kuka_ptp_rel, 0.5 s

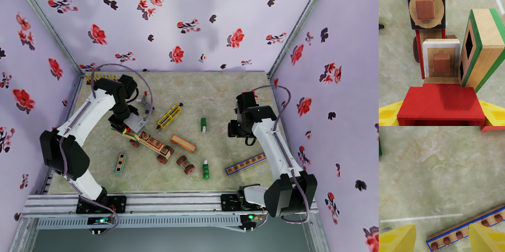R joints 8 75 67 -68 3 10, 257 -278 160, 24 -3 -97, -5 -100 2, 48. L joints -21 101 94 -84 0 103, 297 193 161, -1 1 -100, -83 56 2, 51. Camera -121 -44 912, 48 -3 -88, -2 -100 2

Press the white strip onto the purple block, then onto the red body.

R: GRIP(47.6)
L: PTP_REL {A1 0.04, A2 0.25, A3 -0.08, A4 0.09, A5 0.42, A6 0.05}
L: GRIP(10.1)
